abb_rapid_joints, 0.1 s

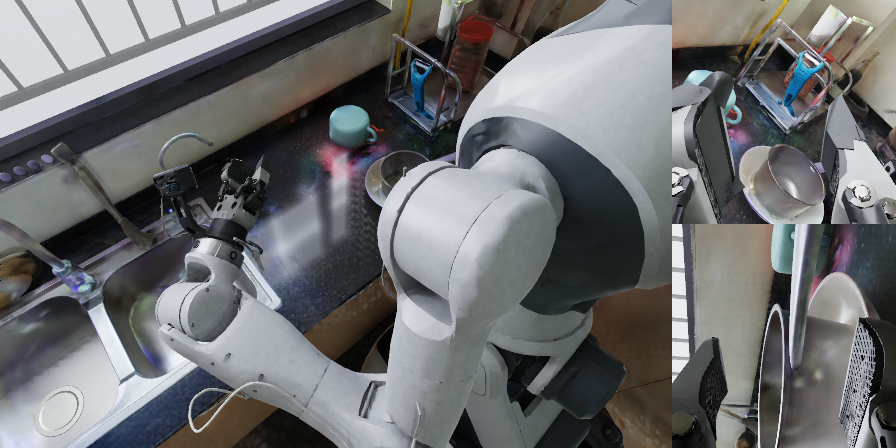R joints -136 -83 81 -107 -17 -31 -21, 242 -204 95, 100 0 -8, -8 -20 -98, 53. L joints 103 -71 -123 -110 -20 -44 -68, 344 282 340, 59 -79 14, -69 -41 60, 37. Camera -65 440 813, 42 -34 -84, -63 -78 0
T_ROB_R: MoveAbsJ [-136.3,-82.5,81.0,-107.0,-16.9,-31.1,-20.6], vmax, fine, tool0;
T_ROB_R: g_MoveTo 53.3;
T_ROB_L: MoveAbsJ [102.6,-70.7,-122.8,-109.7,-19.5,-43.8,-68.1], vmax, fine, tool0;
T_ROB_L: g_MoveTo 36.9;

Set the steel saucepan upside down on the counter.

T_ROB_R: MoveAbsJ [-131.6,-82.5,80.7,-104.7,-14.3,-30.1,-19.1], vmax, fine, tool0;
T_ROB_R: g_MoveTo 44.6;
T_ROB_L: g_MoveTo 37.5;
